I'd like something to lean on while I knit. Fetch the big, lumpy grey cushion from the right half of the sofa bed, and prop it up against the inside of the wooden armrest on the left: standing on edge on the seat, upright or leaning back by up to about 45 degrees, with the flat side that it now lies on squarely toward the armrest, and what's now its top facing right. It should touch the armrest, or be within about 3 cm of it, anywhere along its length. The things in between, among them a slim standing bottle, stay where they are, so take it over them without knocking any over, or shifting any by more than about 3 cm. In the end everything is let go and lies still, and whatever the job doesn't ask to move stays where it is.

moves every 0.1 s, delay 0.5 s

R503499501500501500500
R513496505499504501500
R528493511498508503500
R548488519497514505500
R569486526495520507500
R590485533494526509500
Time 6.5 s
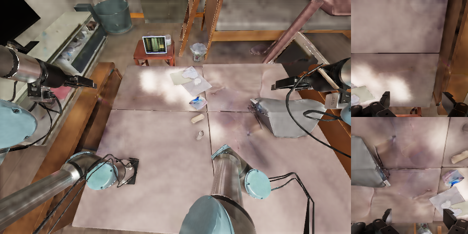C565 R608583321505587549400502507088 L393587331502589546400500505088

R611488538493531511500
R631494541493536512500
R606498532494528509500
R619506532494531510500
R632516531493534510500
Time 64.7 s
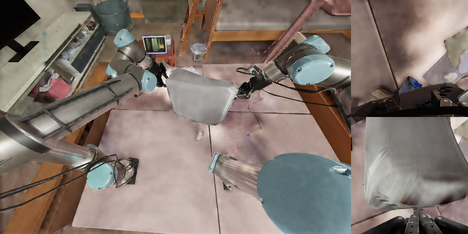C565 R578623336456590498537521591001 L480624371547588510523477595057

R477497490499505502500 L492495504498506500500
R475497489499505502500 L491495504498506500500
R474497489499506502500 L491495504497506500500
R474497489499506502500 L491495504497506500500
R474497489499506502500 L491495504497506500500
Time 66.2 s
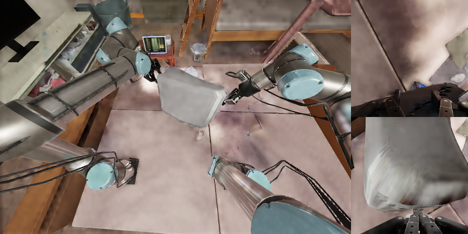C565 R560621327453588500550527582001 L469622377545589498538483591057

R479497492499504502500 L495495501498505500500
R479497492499504502500 L495495501497505500500
R479497492499504502500 L495496501497505500500
R477498491499505503500 L495496501497505501500
R476498490499505503500 L494496501497505501500
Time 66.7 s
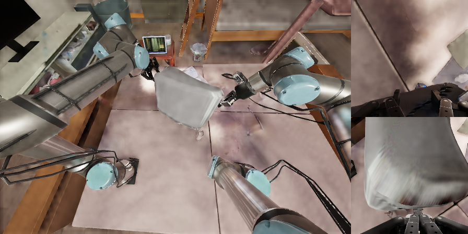C565 R554621323451587500554530579001 L465621378543590493543486589057

R475498489499505503500 L493496501497505501500
R474497489499505503500 L493496501497506501500
R474497489499505503500 L493496501497506501500
R473497490498505503500 L492496501497506501500
R479497493499504503500 L495497500498505501500
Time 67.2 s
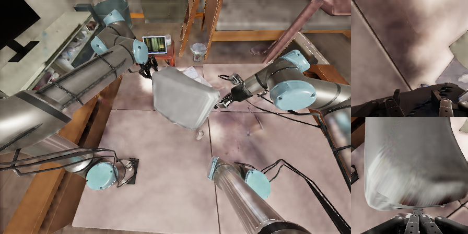C565 R548621320450587501557532575001 L462620380541590489548489587057

R479498493499504503500 L495497500498504501500
R479498493499504503500 L495497500498504501500
R477498492499505503500 L495498500497505501500
R475498491499505504500 L494498500497505502500
R474499491499505504500 L493498500497505502500
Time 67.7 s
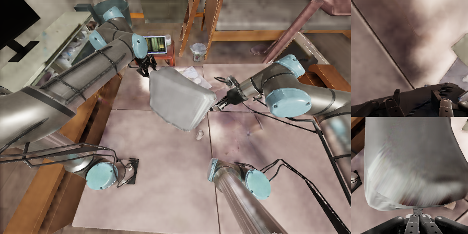C565 R542620317448586502560535572001 L459619381539591484553492585057

R474499491499505504500 L493498500497506502500
R474498491499505504500 L493498500497506502500
R474498491499505504500 L493498500497506502500
R479498493499504503500 L495498500497504501500
R479498493499504503500 L495499500497504501500
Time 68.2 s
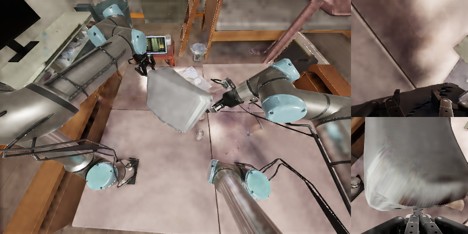C565 R536621314446584502563538568001 L457619381536591481556495582057

R478499493499504503500 L495499500497504501500
R477499493499505503500 L495499499497505501500
R475500492499505503500 L494499499497505502500
R475500492499505503500 L494499499497505502500
R474500492499505504500 L494499499497505502500
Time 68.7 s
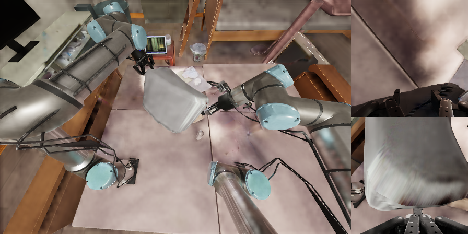C565 R530621311444583503565541564001 L454619382532592477561498579057

R474499492499505504500 L493499499497505502500
R474499492499505504500 L493499500497505502500
R479499495500504503500 L495499499497504502500
R479499495500504503500 L495500499497504502500
R479499495500504503500 L495500499497504502500
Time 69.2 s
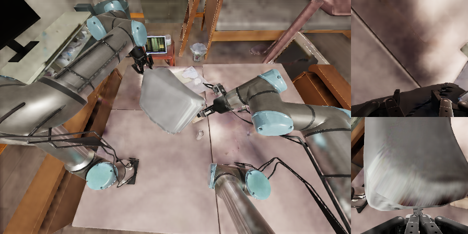C565 R524621308443582504567544560001 L452619383529592474564501577057

R477500494499504504500 L495500499497505502500
R476500494499505504500 L494501499497505502500
R475500493499505504500 L494501499497505502500
R474500493499505504500 L493501499497505502500
R474500493499505504500 L493500499497505503500
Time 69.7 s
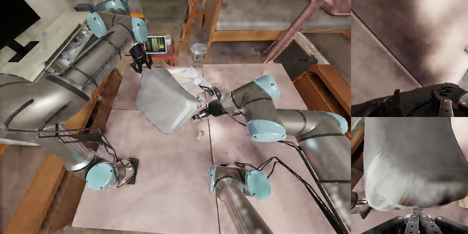C565 R518622305441580505569547556001 L449619384525592471568504574057

R474500493499505504500 L493500499497505503500
R479500496500504503500 L495500498497504502500
R479500496500504503500 L495500498498504502500
R479500496500504503500 L495501498497504502500
R478501496500504504500 L495501499497504502500
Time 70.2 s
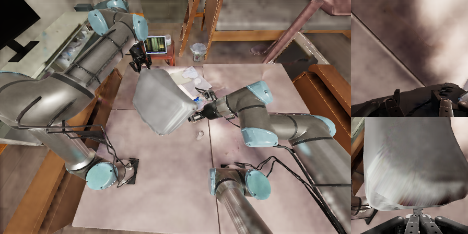C565 R511623303439579507570550551001 L446619384521592468571508570057

R476501495499504504500 L494502499497504503500
R475502495499504504500 L493502499497504503500
R474502496499504504500 L493502499497505503500
R474502495499505504500 L493502499497505503500
R475502495499505504500 L493502499497505503500
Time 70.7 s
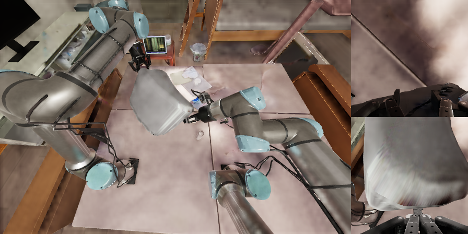C565 R505624301437577509571553548001 L444620385517592466574511567057

R480501497500504503500 L495501498497504502500
R480501497500504503500 L495501498498504502500
R480502498500504503500 L495502498498504502500
R479502497500504504500 L494502498498504502500
R477503497500504504500 L493502498497504503500
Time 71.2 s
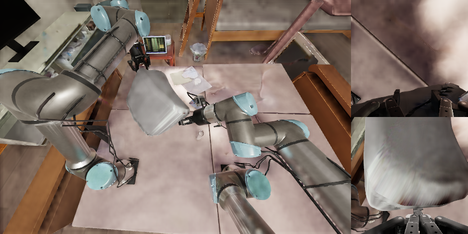C565 R498625298435575510571556543001 L442621386512592464576515563057

R476503497499504504500 L493503499497504503500
R475503497499504504500 L493503499497504503500
R475503497499505504500 L493503499497504503500
R475503497499505504500 L493503499497505503500
R481502499500504503500 L495502498497504502500
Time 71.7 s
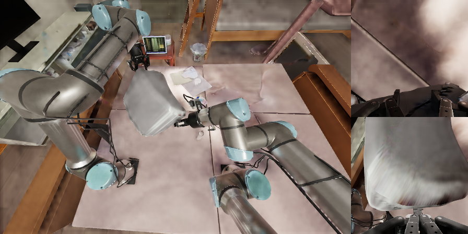C565 R492626297433573512571559540001 L439621387508592462578517560057

R481503499500504503500 L494502498498504502500
R481503499500504503500 L494502498498504502500
R480504499500504503500 L494503498498504503500
R478504499500504503500 L493503498497504503500
R477504499500504503500 L493503499497504503500
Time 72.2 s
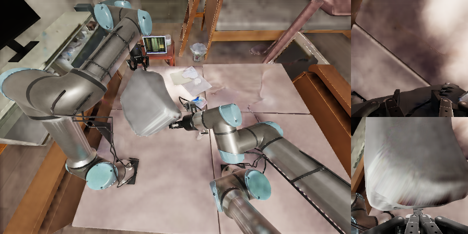C565 R485627295430571514570562536001 L437622387503592460580521556057

R476504499500505503500 L493503499497504503500
R476504499500505504500 L493503499497504503500
R476504499500505504500 L493504498497504504500
R482503500500504503500 L495503498498503503500
R482503500500504503500 L494503498498503503500
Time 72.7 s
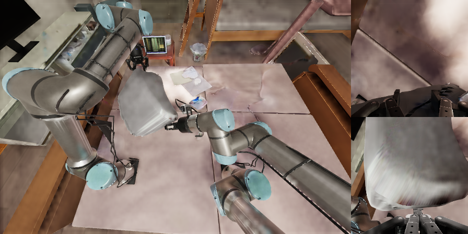C565 R479629294429569516569564533001 L434623388499591459582524552057

R482503501500504503500 L494503498498503503500
R480504501500504503500 L494504498498504503500
R479504501500504503500 L493504499498504503500
R478505501500504503500 L492504499498504503500
R477504501500504504500 L492504499497504503500
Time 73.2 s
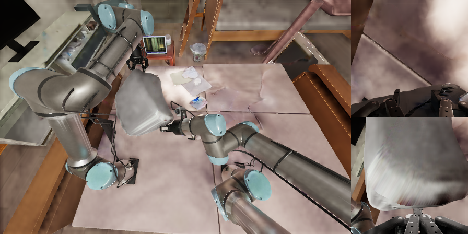C565 R472630293427566518568567529001 L432625389494591458583528549057

R476504501500505504500 L492504499497504503500
R476504501500505504500 L492505499497504503500
R482502502500504503500 L494503499498503502500
R482502502500504503500 L494504499498503503500
R482503503500504503500 L493504499498503503500
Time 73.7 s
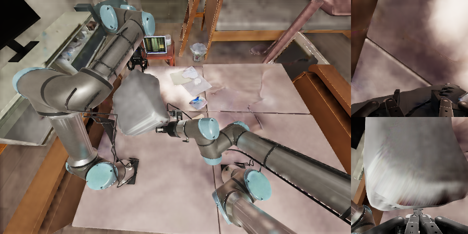C565 R466632292426565520567569526001 L429626390490590458584531546057

R480503503501504503500 L492504499498503503500
R479504503501504503500 L491505499498504503500
R478504503501504503500 L491505499498504503500
R477504503500504504500 L491505499498504503500
R477504503500505504500 L491506499498504503500
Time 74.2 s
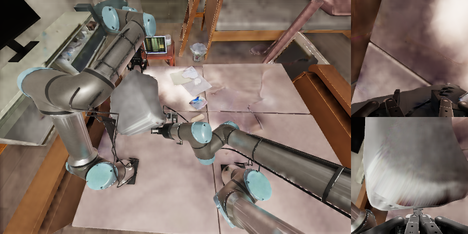C565 R460634292425562522566572523001 L427627391485589457584534542057

R476505503500505504500 L491506499498504503500
R482503503500504503500 L493505498498503503500
R482503503501504503500 L493505499498503503500
R482503504501504503500 L492505499498503503500
R481504504501504503500 L491505499498503503500
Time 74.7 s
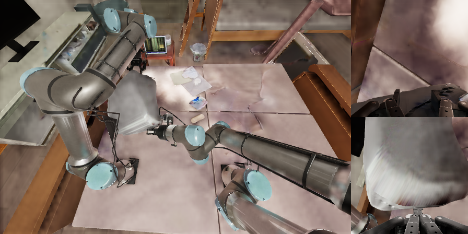C565 R453636292424560524564574520001 L424629392481589458585537539057

R479505504501504503500 L490506499498503503500
R478505504500504503500 L490506499498503503500
R477505504500504503500 L489507499498503503500
R477505505500504503500 L489507500498503503500
R477505505500505503500 L489507500498503503500
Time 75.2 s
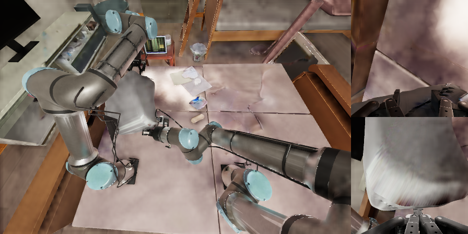C565 R447638292423558527563576518001 L421630392477588458585539536057

R483503505501504503500 L491505499498502502500
R483504505501504503500 L491505499498502502500
R483504505501504503500 L491506499498502502500
R481505506501504503500 L490507500499502503500
R479505506501504503500 L489507500499503503500
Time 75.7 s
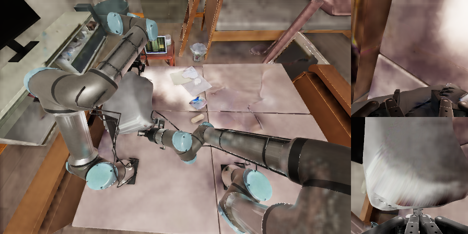C565 R440640292422556529561578515001 L418632393472587458585542532057

R478505506500504503500 L488507500499503503500
R478505506500504503500 L487507500498503503500
R478505506500504503500 L487507500498503503500
R478506506500504503500 L487508500498503503500
R483504506501503503500 L490506499498502502500
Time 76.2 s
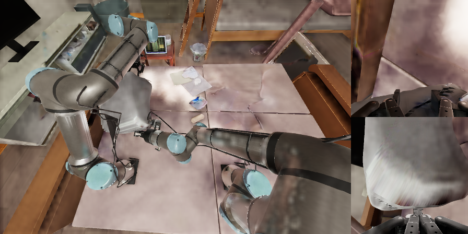C565 R434642292422554531559579513001 L416634394469586459584545530057

R483504506501503503500 L490506499499502502500
R483504506501503503500 L489506500
R481505506501504503500 L488507500499502502500
R480505507501504503500 L487507500499502502500
R479506507501504503500 L486508500499502503500
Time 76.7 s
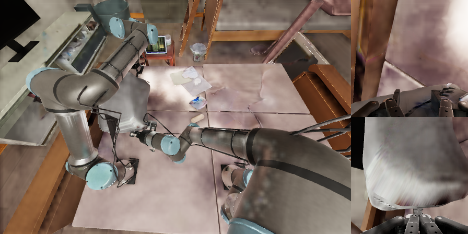C565 R427645292421552533558581511001 L412636395465585460584547527057

R478506507500504503500 L486508500498502503500
R478506507500504503500 L486508500498502503500
R478506507500504503500 L486508500498502503500
R483505506501503502500 L489506499
R484505506501503502500 L488506499
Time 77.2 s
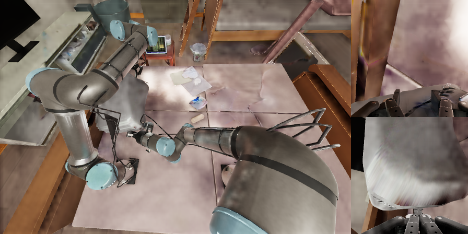C565 R422647293420549535556583510001 L409638396463584461583549525057

R483505506501503502500 L487507500499501502500
R482505507501503502500 L486508500
R480506507501503502500 L484508500499502502500
R479506507500503502500 L484509500
R478506507500503502500 L484509500499502502500
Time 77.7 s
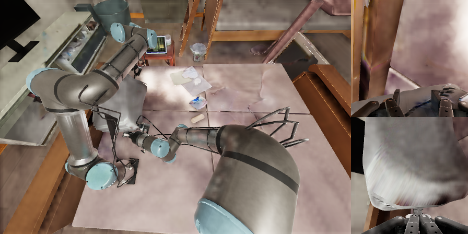C565 R415649294420547537554584508001 L405640397459583461582552523057

R478506507500503502500 L483508500499502502500
R478507507500503502500 L483508500499502502500
R484505507501502502500 L487506500
R484505507501502502500 L486507499
R484505507 L485507499
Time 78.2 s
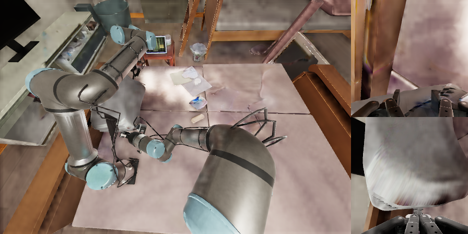C565 R409652294420546539553585508001 L401643398457582462582553522057

R482506507501502502500 L483508499499501501500
R480506507501502502500 L482509499
R479506507500503502500 L481509500499501502500
R478506507500503502500 L481509500
R478507507500503502500 L480509500
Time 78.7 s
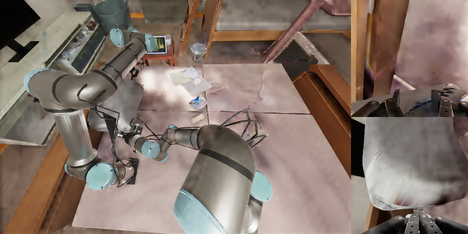C565 R403654295420545540551586507001 L397645399455581463581554520057

R479507507 L480509500498501502500
R484506506 L484507499
R485505506 L484507498
R486505506 L485506498
R486505506 L484506498
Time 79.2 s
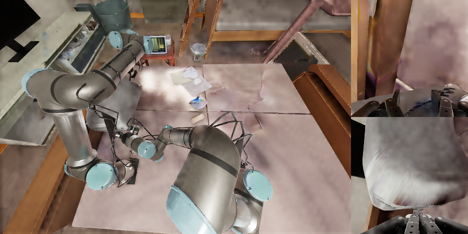C565 R397656296420543541550587506001 L392647400454581464581555520057

R486505506 L484506498
R487504505 L485506498
R488504505 L486506498
R490503505 L487506498
R491503505 L488505498
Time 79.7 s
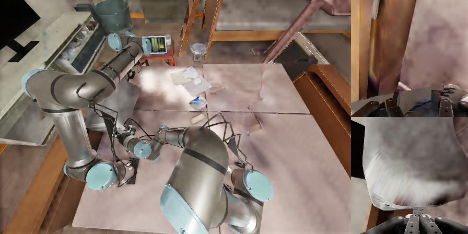C565 R391658297420543542549587506001 L387649401452580464580557519057

R492502505 L489505497
R493502505 L490504497
R493502505 L491504497
R494502505 L492503497
R495501505 L492503497
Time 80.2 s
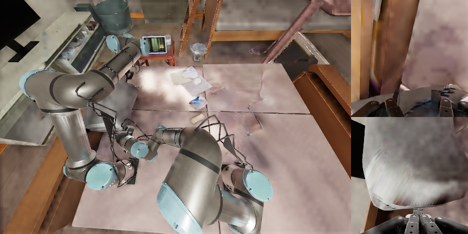C565 R387660297420542542549587506001 L383651401452580464580557518057

R495501505 L493503497
R496501505 L493503497
R497501505 L494503497
R497501505 L494502497
R497500505 L494502497
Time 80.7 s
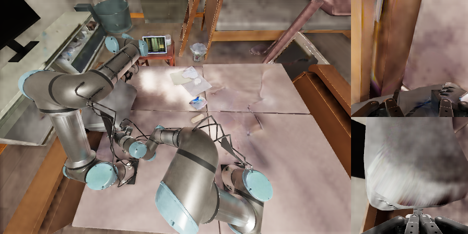C565 R385661297420542542549587506001 L381652401452580464580557518057

R497500505 L495502497
R498500505 L495502497
R498500505 L495502497
R498501505 L495503497
R498501504 L495503497
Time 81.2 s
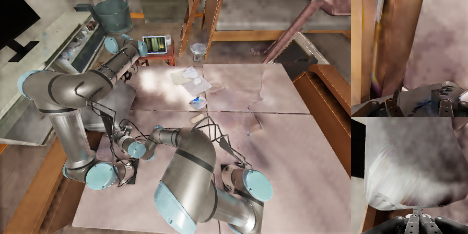C565 R383662297420542542549587506001 L380652401452580464580557518057

R498502504 L495503497
R498502504 L495502497
R499502504 L495502497
R499502504 L496501497
R500502504 L497501497
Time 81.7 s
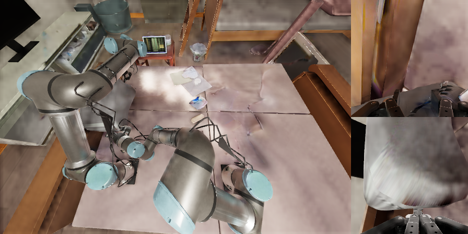C565 R382662298419542542549587506001 L378652401452580464580557518057

R501501504 L498501497
R501501504 L498501497
R501501504 L498501497
R502501504 L498501497
R502501504 L498501497
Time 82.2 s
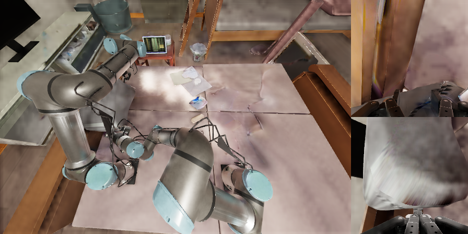C565 R381662298419542542549587506001 L378653401452580464580557518057

R502501504 L499501497
R502501504 L499501497
R502501504 L499501497
R502501504 L499501497
R502501504 L499501497
R501501498 L499501502
R501501492 L499501508
R501501488 L499501512
R506500486 L499495514502500500500
R511498485 L499489514505500500500
R516495486 L499484513507500500500
R515493489 L499485510506500500500
R517493492 L500481507507499500500
R519493495 L500479505508499500500
R521493497 L500477503509499500500
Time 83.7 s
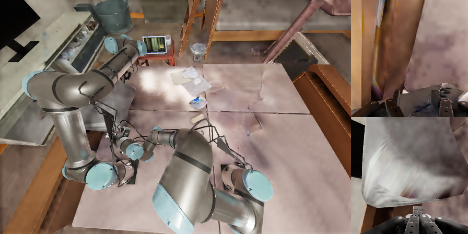C565 R382663295420543543549587505001 L378653404452580464580557518057

R523492498 L500475502509500500500
R524492499 L500474502510500499500
R525492499 L500474502510500499500
R523492499 L500475501509500499500
R523492499500500501540 L500475501509500500531
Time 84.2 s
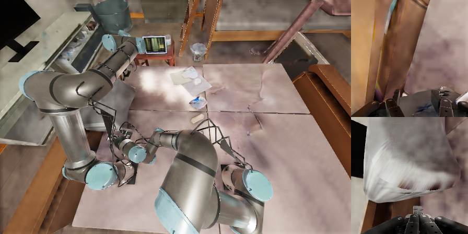C565 R387662293420543543549587505001 L377648407452582469580555523057

R523492499500500501540 L500475501509500500531
R524492499500500501540 L500475501510500500531
R525492499501500500540 L500474501510500500531
R525492499501500500540 L500474501510500499518
R524492499501500500540 L500475501510500499500
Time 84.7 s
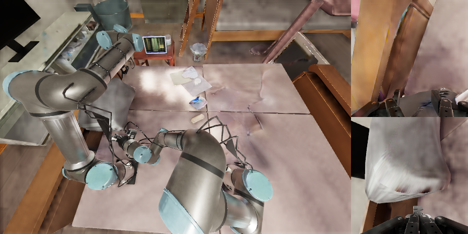C565 R394660292420543543549587505001 L377641407453585477581552528057

R522492499500500500540 L500476501509500499500
R518493499500500500540 L500481500507500500500
R516494499500500500536 L500482500507500500500
R515494499500500500522 L500484500506500500500
R515494499500500500509 L500484500506499500500
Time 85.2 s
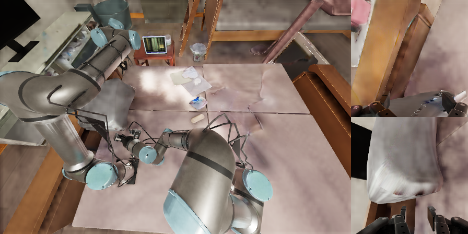C565 R401658292420542543549587506041 L378634408453587486581549532088

R514494499500500501507 L500485500506499500500
R513495500 L500485500505499500500
R512495500 L499486500505500500500
R511495500 L499487500505500500500
R511495499 L499488500504500499500
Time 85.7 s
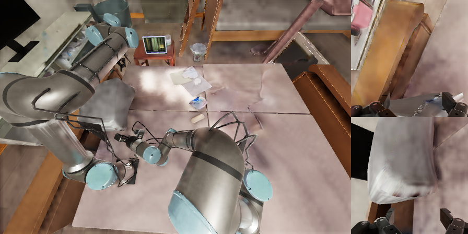C565 R406657292420542543549587506087 L378629408453588492581546536088

R510496499 L500489500504500499500
R509496499 L500490500503500499500
R508496500 L500491500503500500500
R507496500 L500492500
R506496500 L500493500503500500500
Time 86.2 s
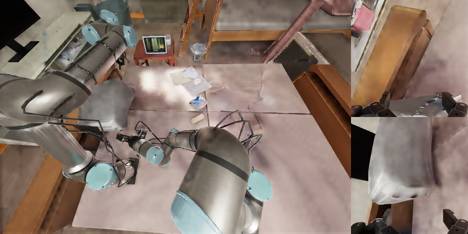C565 R409656292420542543549587505088 L377625408453588496581545538088

R506496500 L500493500
R505497499 L500494500
R505497499 L500494500
R505497499 L500494500502500500500
R505497500 L500494499
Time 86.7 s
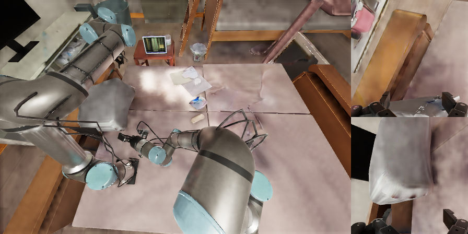C565 R411656291420542543549587505088 L378623409453589499581543540088

R505497500 L500493500
R505497500 L500494499502500500500
R505497500 L500494499
R505496499 L500494500503500500500
R505496499 L499494500
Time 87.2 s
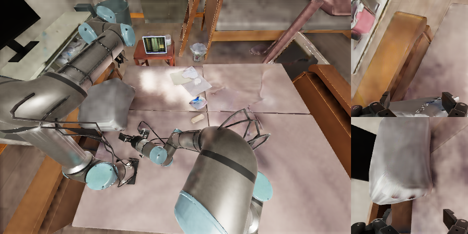C565 R413655291420542543549587505088 L378622409454589501581542540088

R504497499 L499495500
R503497500 L499496499
R502497500 L500496499
R501497500 L500497499
R501498500 L500498499
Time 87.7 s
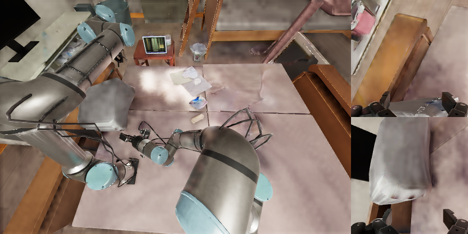C565 R414655291420542543549587505088 L378621409453588502581542541088

R501498500
hold
hold
hold
hold
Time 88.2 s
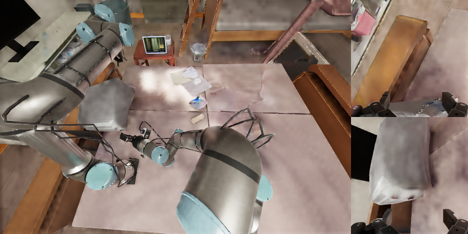C565 R415655291420542543548587505088 L377620409453588503581541541088

hold
hold
hold
hold
hold
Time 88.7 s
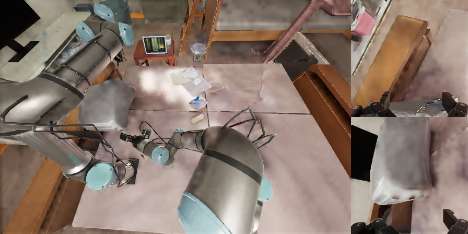C565 R415654291420542543548587506088 L377620409453588503581541542088

hold
hold
hold
hold
hold
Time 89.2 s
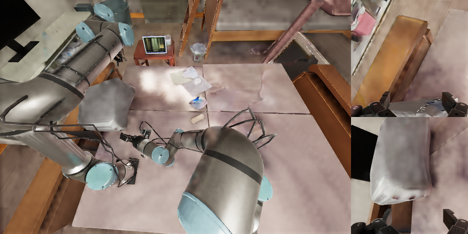C565 R415654291420542543548587506088 L377620409453588503581541542088

hold
hold
hold
hold
hold
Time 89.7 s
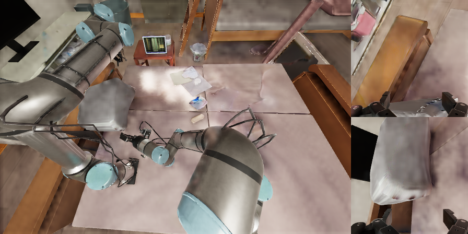C565 R415654291420542543548587506088 L377620409454588503581541542088

done
